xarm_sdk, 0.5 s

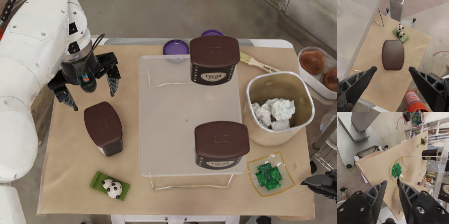R 310 -303 69, 32 61 -72, 34 64 69, 23. L 503 175 159, -22 -9 -97, -38 92 0, 85. Camera 84 19 1054, 39 -1 -92, -3 -100 0
right.set_servo_cartesian([310.3, -303.5, 69.1, 136.3, -0.2, 152.5])
right.set_gripper_position(229)
left.set_servo_cartesian([503.4, 174.8, 159.3, 179.9, -13.9, -157.5])
left.set_gripper_position(846)

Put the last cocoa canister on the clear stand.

right.set_gripper_position(217)
left.set_servo_cartesian([494.0, 169.4, 126.7, 180.0, -13.9, -157.6])
left.set_gripper_position(850)
